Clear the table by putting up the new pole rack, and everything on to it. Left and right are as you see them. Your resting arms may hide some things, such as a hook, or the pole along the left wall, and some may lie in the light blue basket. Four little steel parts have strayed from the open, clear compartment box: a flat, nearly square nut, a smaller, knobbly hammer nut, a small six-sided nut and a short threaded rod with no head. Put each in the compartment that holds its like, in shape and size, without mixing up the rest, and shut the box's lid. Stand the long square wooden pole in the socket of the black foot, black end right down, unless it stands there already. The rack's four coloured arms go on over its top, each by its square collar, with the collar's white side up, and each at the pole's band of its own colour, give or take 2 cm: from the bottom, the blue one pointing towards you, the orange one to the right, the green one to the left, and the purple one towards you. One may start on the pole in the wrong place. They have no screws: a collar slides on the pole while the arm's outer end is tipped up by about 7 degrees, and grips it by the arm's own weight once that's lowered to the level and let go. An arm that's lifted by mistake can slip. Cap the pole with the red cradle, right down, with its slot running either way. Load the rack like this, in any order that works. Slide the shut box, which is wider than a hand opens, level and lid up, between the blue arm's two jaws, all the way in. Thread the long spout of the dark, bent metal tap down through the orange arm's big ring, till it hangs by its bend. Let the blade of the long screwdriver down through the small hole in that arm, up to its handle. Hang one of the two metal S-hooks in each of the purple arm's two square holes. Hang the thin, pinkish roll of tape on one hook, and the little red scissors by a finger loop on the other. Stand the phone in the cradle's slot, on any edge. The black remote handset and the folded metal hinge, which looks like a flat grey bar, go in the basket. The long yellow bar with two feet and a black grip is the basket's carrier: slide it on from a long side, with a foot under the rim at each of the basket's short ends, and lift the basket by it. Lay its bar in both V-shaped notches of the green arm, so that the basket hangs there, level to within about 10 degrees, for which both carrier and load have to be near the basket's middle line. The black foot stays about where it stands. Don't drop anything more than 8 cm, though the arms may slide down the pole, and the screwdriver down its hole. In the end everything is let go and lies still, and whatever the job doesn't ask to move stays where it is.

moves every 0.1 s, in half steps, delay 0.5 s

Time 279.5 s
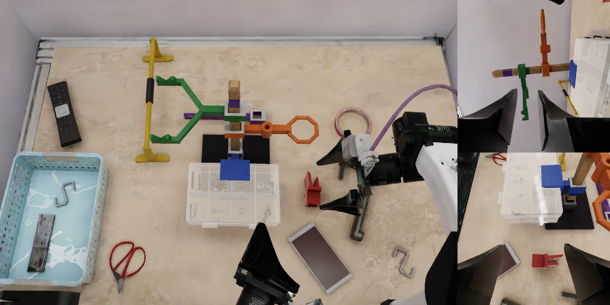C566 R543704322406535500500500600088 L515680294547504588491600500027

L658414550462572472500
R508502494492504491500 L636396555461576470500
R516506488484508483500 L618386558459580469500
R531502480476516468500 L588402547464574475500
R543496473470524455500 L565424534468568482500
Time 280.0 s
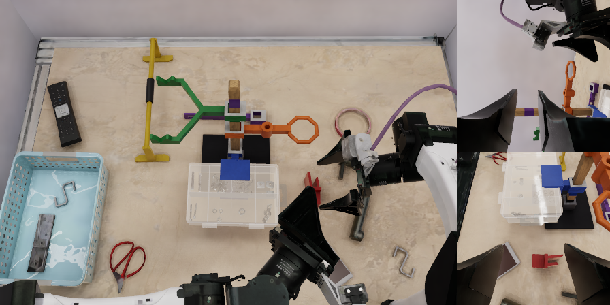C566 R543704322406535500500500600088 L538656304570504571509599486027

R561484472469544445500 L544452513469566491500
R573476472467560436500 L533464510471566493500
R584470471469578436500 L513466504472566496500
R590468477472592439500 L493466508471566498500
R594472484480602448500 L474468505475562501500
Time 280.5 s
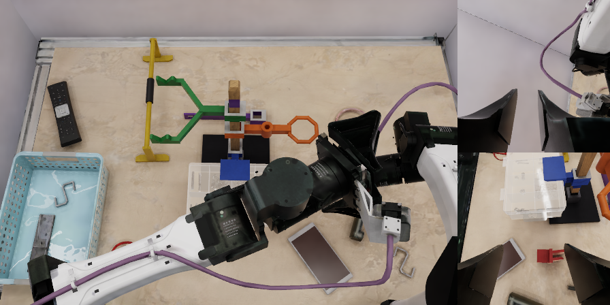C566 R546704320410544501505508600088 L553629321590494544524590463027

R597472491487608454500 L461474499476562503500
R595472497495614461500 L435500535481542509500
R594472501502616467500 L415520575484520512500
R591474504511618478500 L402550619487494517500
R588474507519618487500 L399560641490478518500
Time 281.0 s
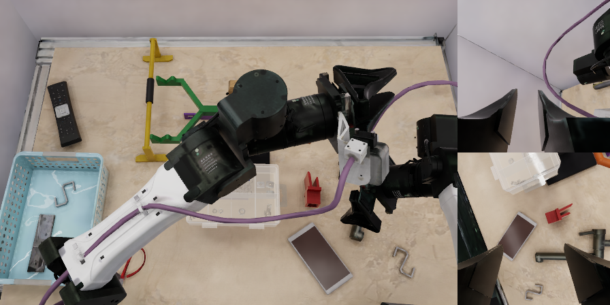C566 R558696312435573522545514588088 L551615326598489515517582445027

R581476510526610495500 L397564640493470517500
R574474512531606501500 L392562637495468517500
R564474515534590504500 L383562632497466518500
R555476519534576506500 L367548623499466516500
R544480521528556504500 L359546614501464517500
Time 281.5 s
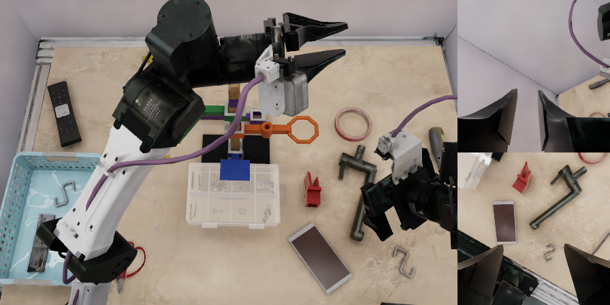C566 R572689307474581552590500544088 L531611342599491510513578439027

R532484524522540502500 L355546609499464516500
R525488528516526501500 L351552601499464518500
R519492529513518498500 L345552593497464518500
R516496530509512497500 L337552585497464518500
R517496528509510497500 L330552579495464515500
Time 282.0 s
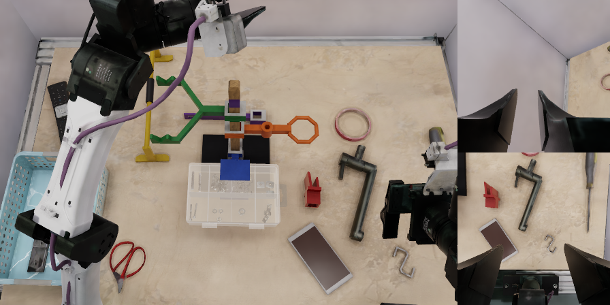C566 R580685303502572570600500497088 L505618366594500535522577440027

R515496527509510497500 L327552567495464515500
R513496527507508496500 L324554558493464517500
R508494521507506498500 L323554541491464516500
R506494516505502497500 L322538524493466515500
R502496509 L384578530484482512500
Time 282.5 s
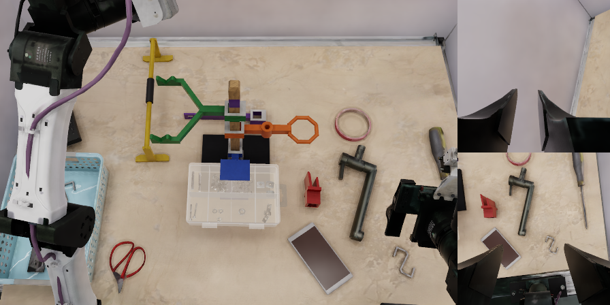C566 R582684303507569572599501489088 L473623382581508557531578446027

L447618536472498508500
L523660542461518505500
R499502498 L569688548454530501500
R499502496 L591710546449536497500
R499502496 L599710532449536495500
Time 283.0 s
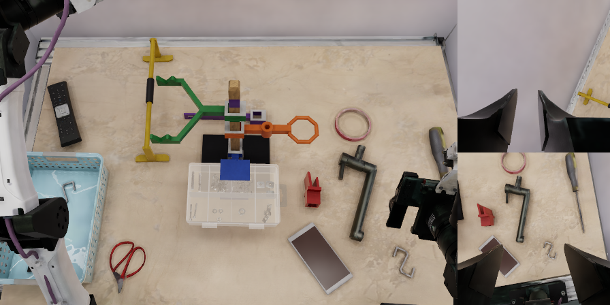C566 R584684307511566574599500485088 L437632391563517576539577450027

R499502498 L601692511454538494500
R497502497 L603682497454538493500
R497502497 L604684487454538493500
R499502496 L604694479450538491500
R499502498 L603690464451538489500
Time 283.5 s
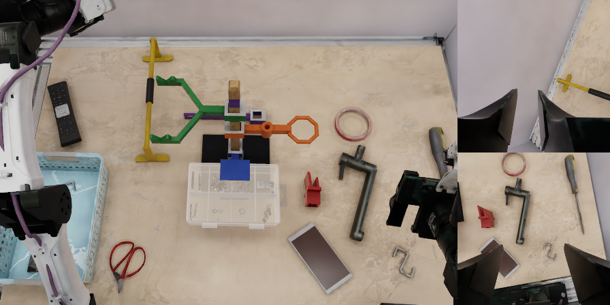C566 R584683307511566575599500485088 L444662398569536563533561428027

R499502498 L604686452449538489500
R497502497 L599682440447536488500
R499502498 L597676433448534486500
R499502498 L583648433453530488500
L571622436460528486500
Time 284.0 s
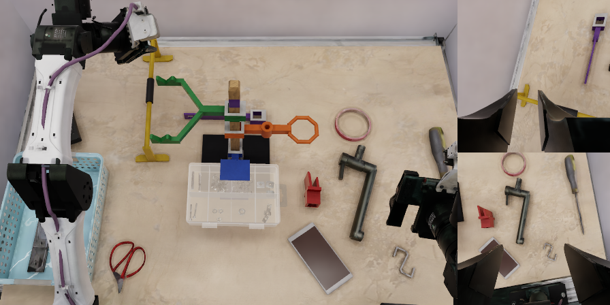C566 R584683307511566575599500485088 L461693397578549538520538410027

L553590447470522487500
L540564458479518487500
L528532471487512488500
L521520477489510486500
L519520479489508488500
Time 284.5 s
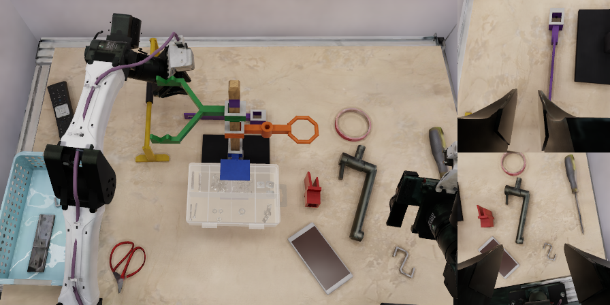C566 R584684307511566574599500485088 L477722388583555511506510401027

L518518480491508489500
L516518480491508489500
L516518480491508489500
L515516484491508489500
L512516487492506491500
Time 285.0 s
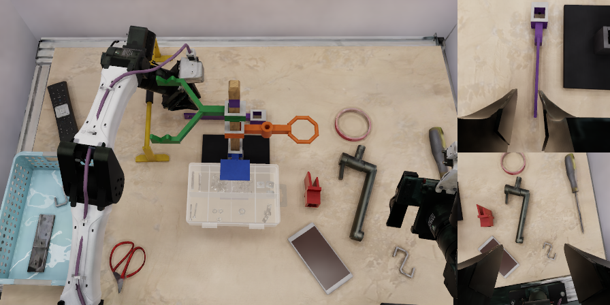C566 R584684307511566574599500485088 L479728385583555505502505400027

L509512492495504494500
L502498499
L501484502
L499484504
L499486504
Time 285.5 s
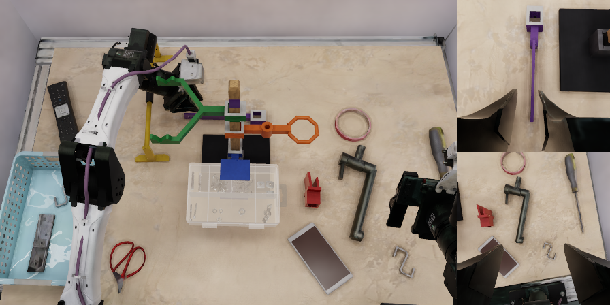C566 R584684307511566574599500485088 L481731383585552500500500400027

L499486504
L499486504
L499486504
L499486504
L499486504
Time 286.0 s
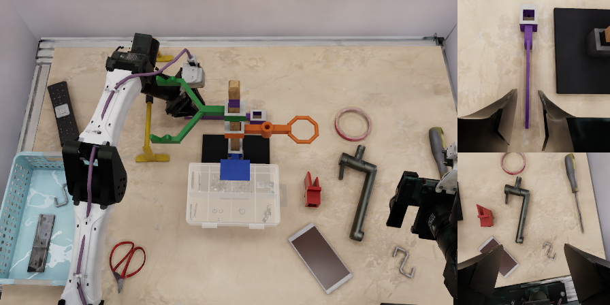C566 R584684307511566574599500485088 L482732382586551498499499400027

L499486504
L499486504
L499492504
hold
L507510504
L514516508502498501500
L527526508
L536536505
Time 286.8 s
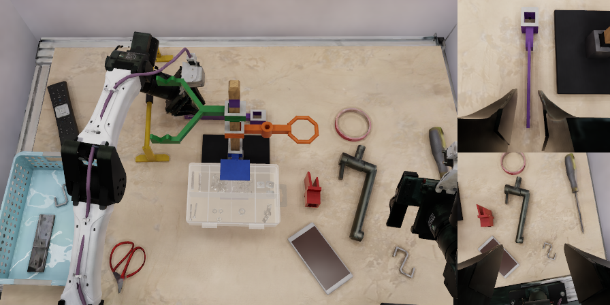C566 R584684307511566574599500485088 L482730382586551499499501400027

L541538504
L540534506502500501500
L534530510
L532532512
L525540506
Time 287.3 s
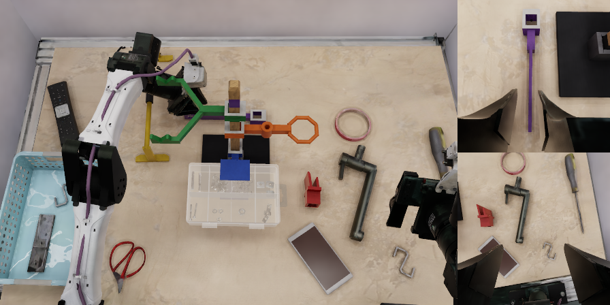C566 R584684307511566574599500485088 L485733382587550499498501400027

L521548500494496505500
L510538501496496505500
L504522507
L496522507499496504500
L494522505496496505500
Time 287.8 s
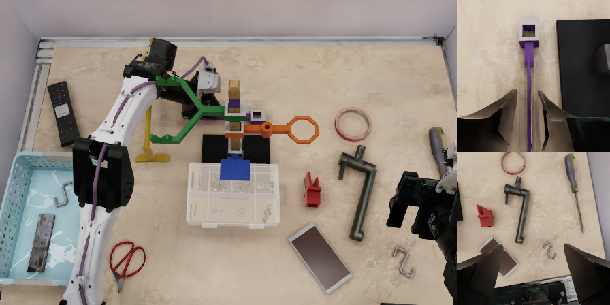C566 R584684307511566574599500485088 L492737382587549498497502400027

L493522502496496505500
L493522502496496505500
L493522502496498505500
L496518501
L498516501
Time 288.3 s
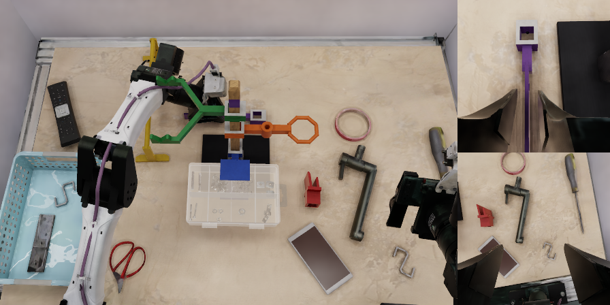C566 R584684307511566574599500485088 L495739382587549498497502400027

L498514501
L498512499
L499514498
L499516496
L499512498
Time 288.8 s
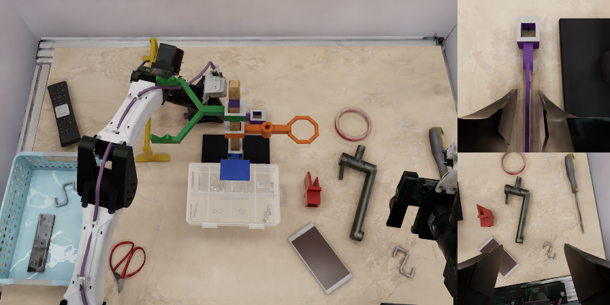C566 R584684307511566574599500485088 L494740382586550499498502400027

L500506500
hold
L502492501
L501494502
L501494502
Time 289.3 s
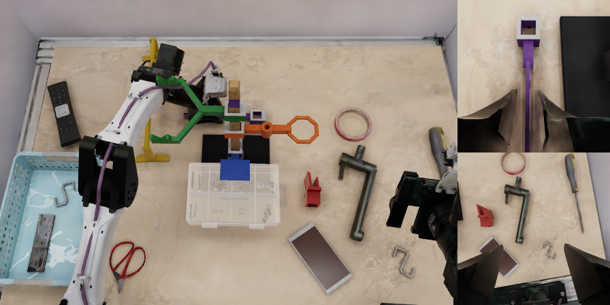C566 R584684307511566574599500485088 L494742382586551498498500400027

L501494502
L501494502
L499494502
L499494502
L501494502
L502494501502500499474
L502494501502500499474
L500494500501500498483
L500496500
L501496498
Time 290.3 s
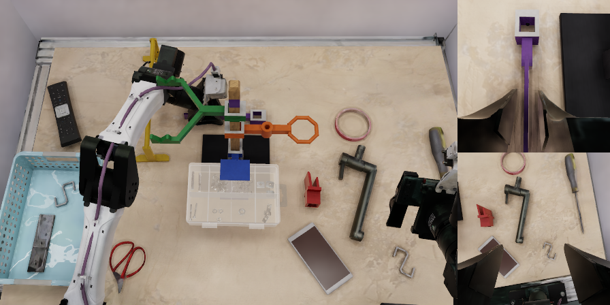C566 R584684307511566574599500485088 L494742382586551498498500400027

L501496496
L501496498
L501496498
L501496498
L501496498
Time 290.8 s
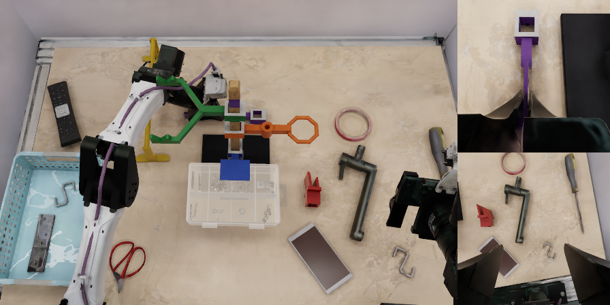C566 R584684307511566574599500485088 L494742382586551498498500400005

L501496498
L501496498
L503496497
L501496496
L501496498
hold
L501496498
L502496499
L501496498
R491494510503502509460 L499484496
R482486520509504519460 L498472491496500501496
R463472541516506536460 L497438497501502498496
R449456560522508551486 L496404505508502494496
R430434581529508569490 L476362539531504480496
R417412594534508583500 L457344560549506469496
R408390600534506596500 L423328575565504463496
R400376597534502604500 L398320582577504460496
R400364589528496609500 L388316573582504464496
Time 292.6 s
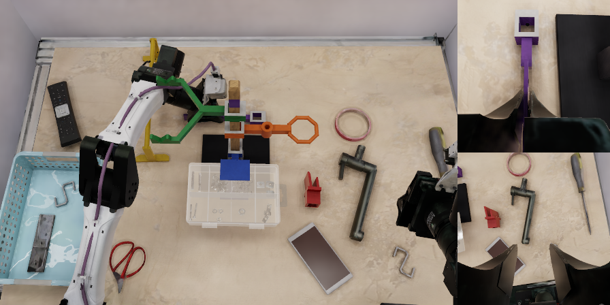C566 R580683309505565576598511484039 L494738381586551497497498400005

R401358579524490609500 L393318558584506469496
R407350566518484608500 L407318539580502478496
R416344556515480605500 L420310522573498486496
R422368564511480589500 L442298499558490494496
R426394574508482571500 L461294484544482501496
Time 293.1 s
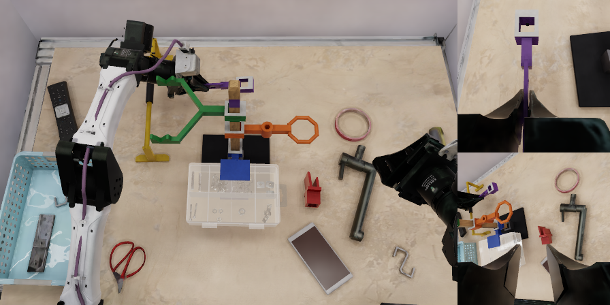C566 R565671326479551584579560484037 L480713393594532510500528404005

R430434579507488546500 L488310465519472508496
R435462579507492525500 L504326457499462510496
R451474558509496513500 L518346447484450510496
R470476545509500505500 L529356438475444507496
R489472528510504503500 L526362420469438499496
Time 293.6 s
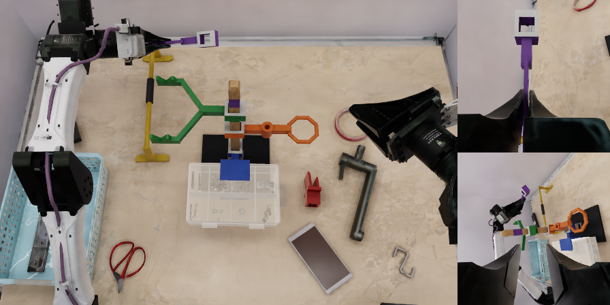C566 R551653340451527583534593490037 L464680396596517523508561421005

R497470516510504501500 L516360413471434493496
R501472511510504501500 L497370405471432485496
R502476509510504501500 L483372403475430478496
R502476509508504500500 L472380398476432470496
R502478509508504500500 L465386395477432464496
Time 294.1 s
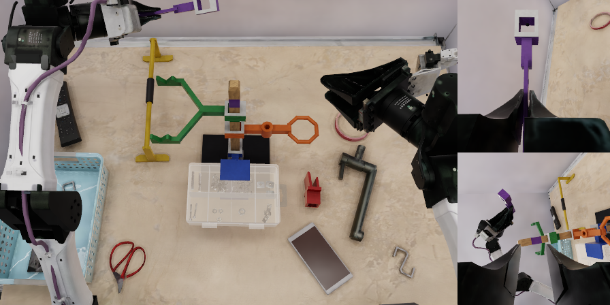C566 R541653350443524579525596489037 L469646382590521539520561423005

R502480507506504502500 L454396394479434458496
R501488504 L448402395481436452496
R501496504 L434406393483436445496
L423408387484438437496
L424416392481440425496
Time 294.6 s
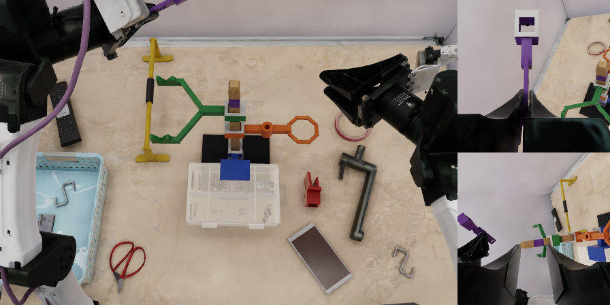C566 R541651350444522580525596491037 L472618356577516562548548427005

L430426400475442415496
L493478481465458429496
L550522563456472445496
L598570634453482469496
L625598669453488488496
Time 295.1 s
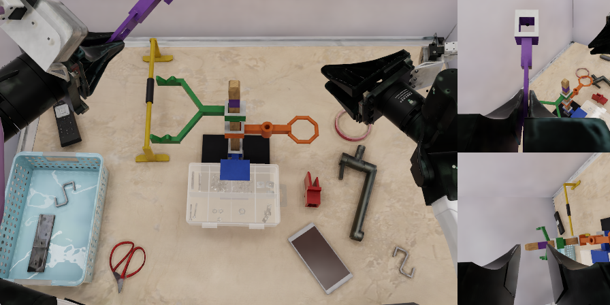C566 R541650351445520581524597493037 L464597325562501579576524440005

L639612669459492498496
L637602648469494499496
L631588614478494498496
L628576597485494495496
L634586590487494496496
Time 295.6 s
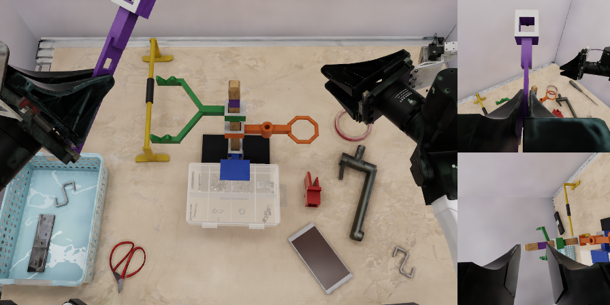C566 R541650351445520581524597493037 L473599321557503582582489443005

L638604589484494499496
L636616583482494503496
L632614575484492504496
L613600563491490503496
L595584552495490503496
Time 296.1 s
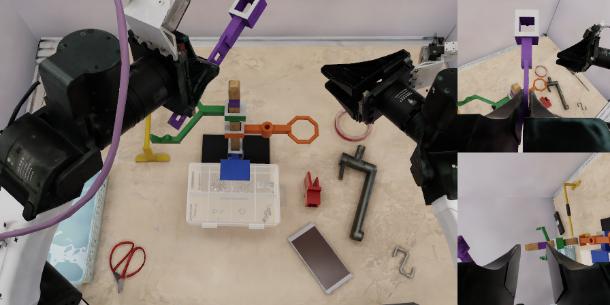C566 R541650351445520581524597493037 L499622337562526574578480441005

L570556546501488498496
L551538545503488497496
L534524546505486497496
L526516545507484498496
L522512544509484497496
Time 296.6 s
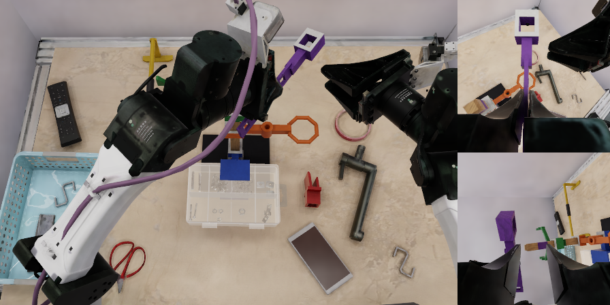C566 R541650351445520581524597493037 L521646342564543564576476440005

L519502541509486497496
L515498540510486495496
L513498539509486497496
L512498535509486497496
L508496528509488497496
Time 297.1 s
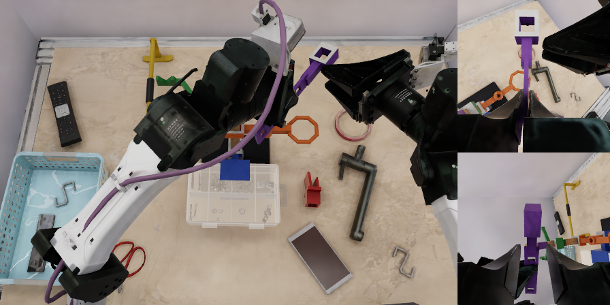C566 R541650351445520581524597493037 L526651343564545562576475440005

L503490518507492496496
L498486508505496497496
L496494501
L497500497
L497500497
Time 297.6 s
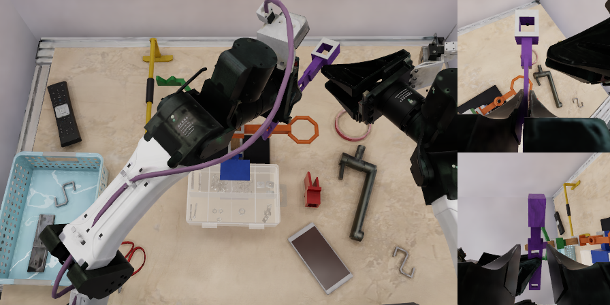C566 R541650351445520581524597493037 L528653347561544566579476443005

L497500497
L497500497
L497504497
L499508498
L499510498
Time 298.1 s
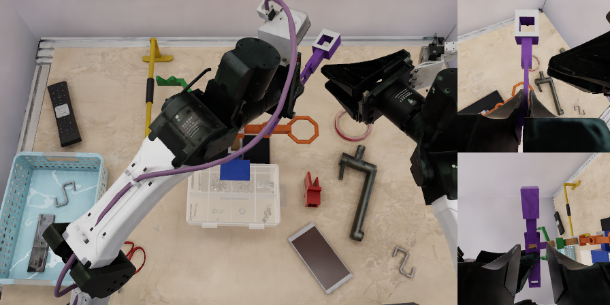C566 R541650351445520581524597493037 L528651348560541569579476444005

L499508498
L501506498
L502506499
L502504501
hold
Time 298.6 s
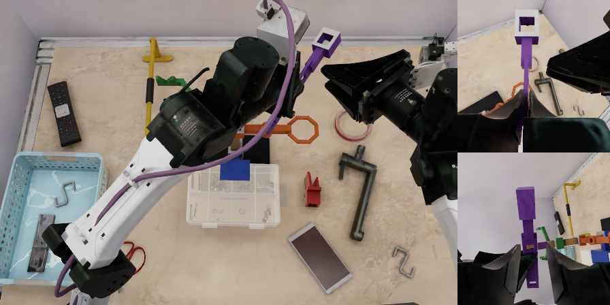C566 R541650351445520581524597492037 L528650348560540569579476444005

R496498507502500499500
R491498516 L504504501
R481498530 L504502499
R473498542 L502504501
R472498544
R477496541506502500500
R484492533508502502500
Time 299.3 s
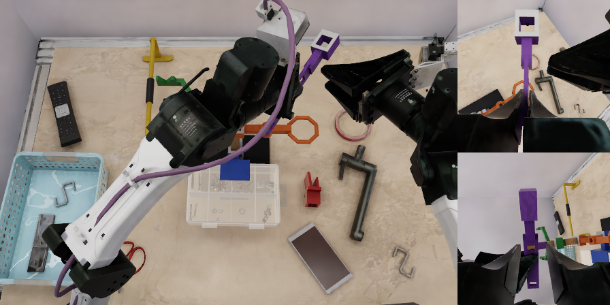C566 R540650352445520581525597492037 L528650348560541568580477444005

R488488528508502502500
R492486519508502502500
R496484513508502502500
R500484508508502502500
R500482506508502502500 L500496500
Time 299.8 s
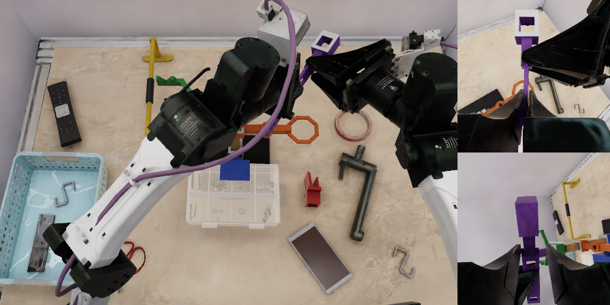C566 R535653358444523579526596490037 L528651348560541568580477444005

R500484506508502502500 L500492500
R501484504508502502500 L500492500
R501486504506502502500 L500492500
R501490502 L501492498
R499496502 L500492500
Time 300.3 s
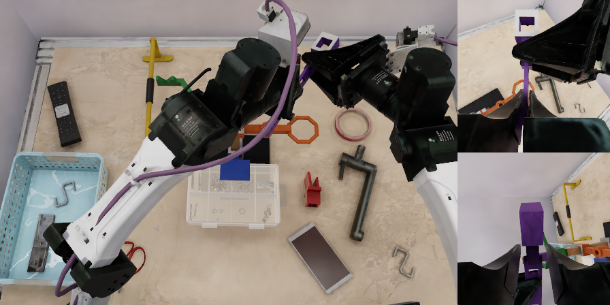C566 R534653360444523579526596491037 L528652348560542568580477444005

L500494500
L498494499
L500494500
L498494499
L498494499
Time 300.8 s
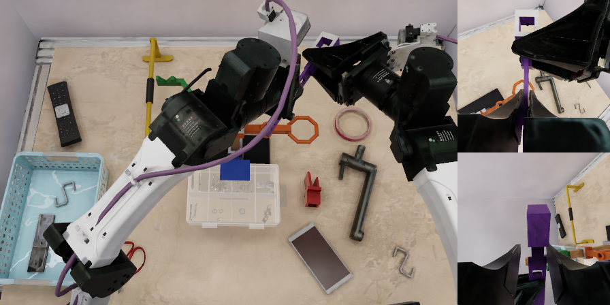C566 R534651361444520580525597493037 L528652348560542568580477444005

R500500500500500500464
R500502500500500500464
R501500498500500500475 L499504498
R501500498500498500475 L499506498
R501500498500498500475 L499506498
L499506498
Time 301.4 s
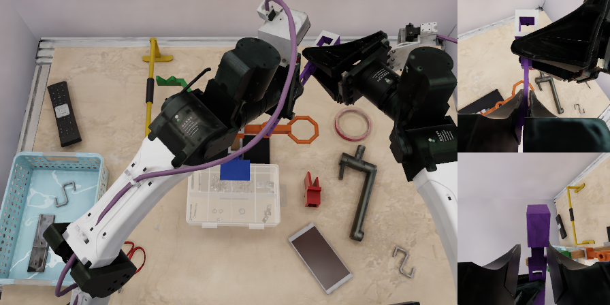C566 R534651361445520581525597493026 L528650348560541569580476444005

L499506498
L499506498
L499506498
L499506498
L499506498
R497500497 L501506498
R497500497 L499506498
R497500497 L501506498
L499506498
L499504498
L499504498
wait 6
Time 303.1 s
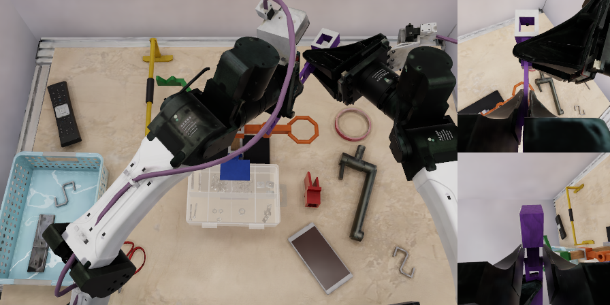C566 R534651361445520581525597493025 L528650348560541569580476444005

hold
R501500498500500500514
R501500498500500500511
R501500498501500498511
R503500503 L499496502
R503500503 L501494502
R505500504 L499494504
R505500504 L501494502
R510498503 L501494502
R511498503 L501494502
R513496504 L499494502
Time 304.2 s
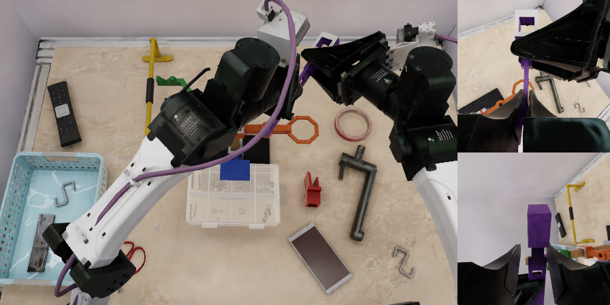C566 R534651360443520580525597494037 L528651348560542568580476444005

R514496502 L501494502
R514494502 L501494502
R512496502 L501494502
R508498500 L501492502
R506502500 L503492503
R506502500 L503492503
R506502500 L503492503
R506502500 L503492503
R504502501 L503492503
R504504501 L503494503
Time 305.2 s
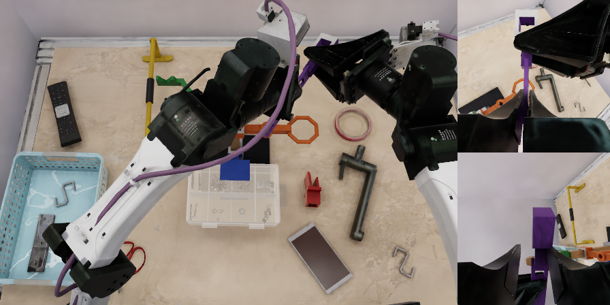C566 R535650361444519580525597494037 L528652348560543568580477444005

R502504501 L503494503
R502504501 L503496503
hold
hold
L501504502
L501506502
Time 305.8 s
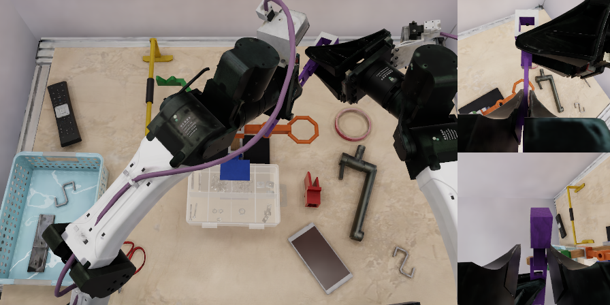C566 R535650361444520580525597494037 L528651348560542568579476444005

L501508502
L502506501
R501500498 L501508502
R502500499 L500508500
L500508500
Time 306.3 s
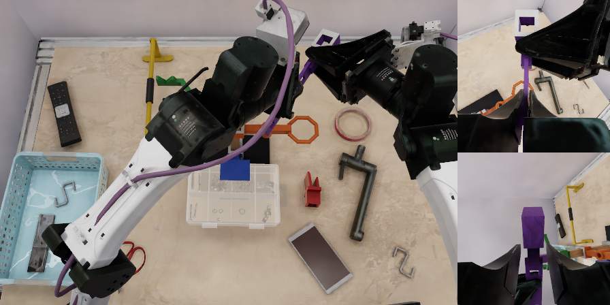C566 R535650361444520580525596493037 L528650348561541568579476444005

L500506500
L500506500
L500508500
L500506500
L500506500
L500506500
L500506500
L500506500
L500506500
L500504500
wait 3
R501500498502498501464
R501500498502498501464
R500500500500498500475
R496496499502498501485 L497502497
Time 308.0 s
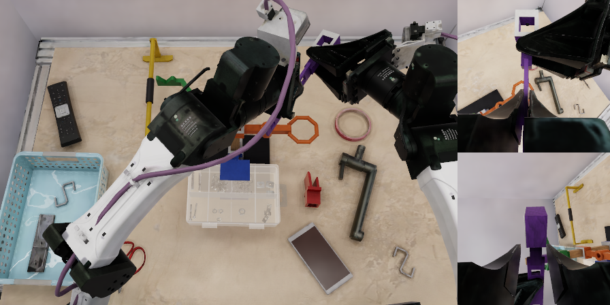C566 R536650361444520580525596493037 L528651348560541568579476444005

R496496499502498501485
R496496499502498501485
R496496499 L497502497
R496496499
R496496499
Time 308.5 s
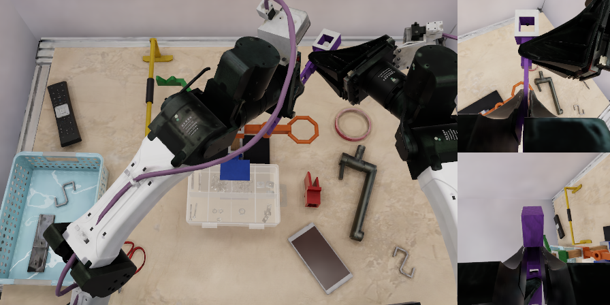C566 R536651361445521581526596493016 L528650348561541568579476444005

R496496499
R496496499
R496496499
R498496499
R498496499
hold
R498496499
R498496499
R498496499
hold
L498502499500500500518
L498502499500500500518
L498502499500500500516
R505504504 L500484500
R507508504496506501490 L501472502506500493500
R507510504496506501490 L501472502506500493500
R505508504496506501490 L503472503506500493500
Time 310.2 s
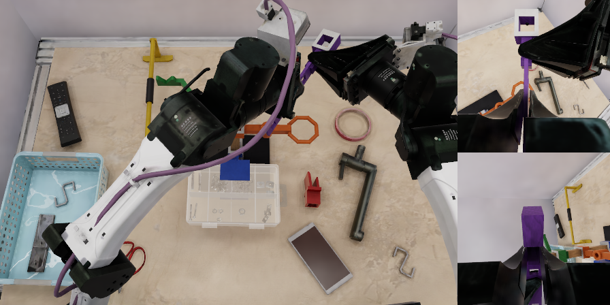C566 R536650360443519580526597495016 L528653348560543567580477444021

R505508504496504501490 L493470494504500495500
R505508504 L483470487501500498500
R504508501 L469466472
R502508501 L456456460
R502508501 L456450460498498499500
R502508501 L458448465501498498500
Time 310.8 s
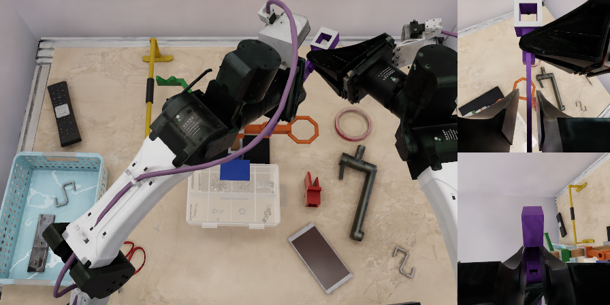C566 R535649360442518580525597496016 L528652348560543568579477444022

R500506500 L472466475
R501504498 L484490485
L492508493
L495512496
L497510497
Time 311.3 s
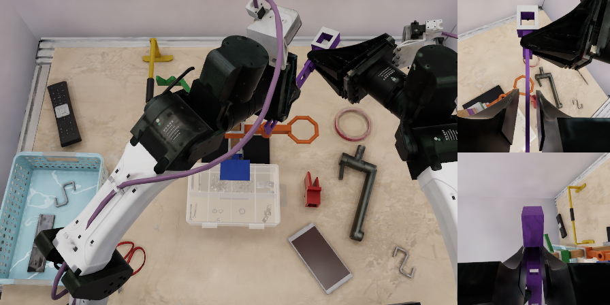C566 R536650360443519580525597495016 L523643343561540568579476443022

L498510499
L500510500
L500508500
L501506502
L501506502
